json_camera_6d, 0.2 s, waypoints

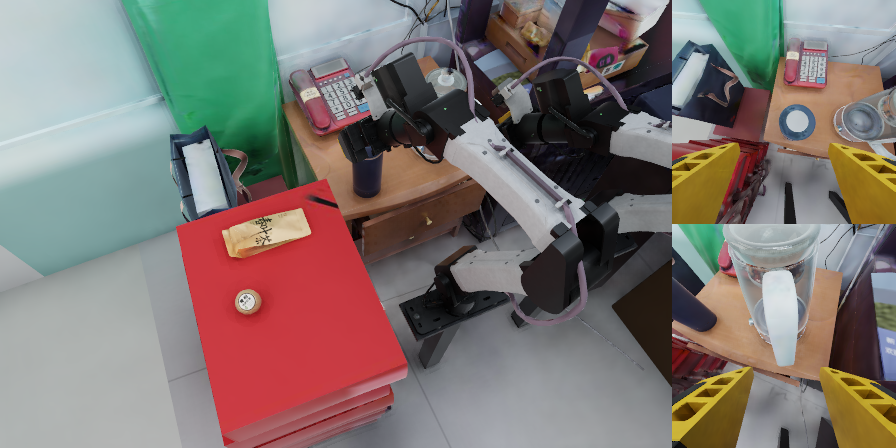R 331 -198 1001, -47 -14 87, 75 -59 31, 65. L 66 -169 865, -32 -12 94, 85 -46 23, 90. Camera 916, -4 -51 -86
{"right": {"position": [0.331, -0.198, 1.001], "rotation": [-0.468, -0.797, -0.383, 0.745, -0.588, 0.314], "gripper": 0.065}, "left": {"position": [0.066, -0.169, 0.865], "rotation": [-0.407, -0.878, -0.253, 0.855, -0.464, 0.233], "gripper": 0.090}}

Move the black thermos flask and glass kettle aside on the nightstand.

{"right": {"position": [0.332, -0.200, 0.999], "rotation": [-0.468, -0.793, -0.391, 0.744, -0.592, 0.311], "gripper": 0.066}, "left": {"position": [0.076, -0.158, 0.891], "rotation": [-0.391, -0.886, -0.250, 0.871, -0.444, 0.211], "gripper": 0.090}}
